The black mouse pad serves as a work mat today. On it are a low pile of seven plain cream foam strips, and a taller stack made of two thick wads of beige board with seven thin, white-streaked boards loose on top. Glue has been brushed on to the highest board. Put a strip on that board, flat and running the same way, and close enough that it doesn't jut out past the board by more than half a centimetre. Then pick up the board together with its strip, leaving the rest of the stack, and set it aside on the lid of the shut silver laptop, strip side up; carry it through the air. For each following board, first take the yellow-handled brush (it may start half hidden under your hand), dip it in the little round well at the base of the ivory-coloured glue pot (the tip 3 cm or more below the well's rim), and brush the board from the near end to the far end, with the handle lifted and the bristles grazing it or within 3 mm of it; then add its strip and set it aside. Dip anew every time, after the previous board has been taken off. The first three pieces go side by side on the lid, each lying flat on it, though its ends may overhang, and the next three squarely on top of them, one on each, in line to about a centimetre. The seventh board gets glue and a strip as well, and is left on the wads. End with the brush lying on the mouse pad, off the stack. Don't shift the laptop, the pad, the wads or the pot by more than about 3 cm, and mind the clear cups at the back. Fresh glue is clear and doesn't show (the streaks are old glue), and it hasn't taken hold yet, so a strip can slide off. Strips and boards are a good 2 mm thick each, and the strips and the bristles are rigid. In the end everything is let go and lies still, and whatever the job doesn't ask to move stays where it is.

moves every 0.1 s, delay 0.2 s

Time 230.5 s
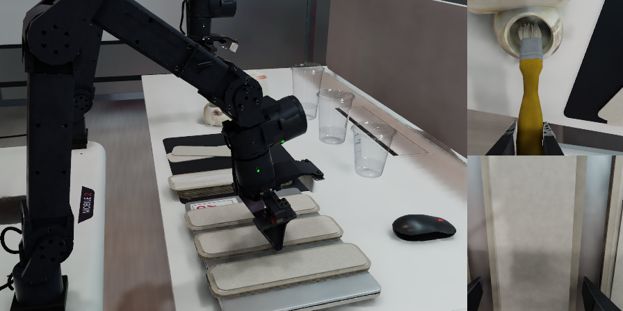C525 R515616422523597506525500403080 L478591570494600498543501410021

R507471506 L502506500498500504490
R509473508499499500500 L499503499
R512478511 L498501499
R512481511499498501500
R507489506 L495494497501500497490
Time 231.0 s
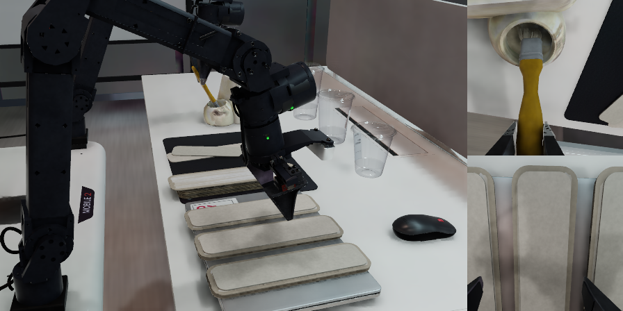C525 R520603426524597507526500403080 L480594571489599496543501410021

R501496502 L492487496502500494490
L488476494504501489490
L486471493506501486490
L485476485505504487490
L486484478503507489490
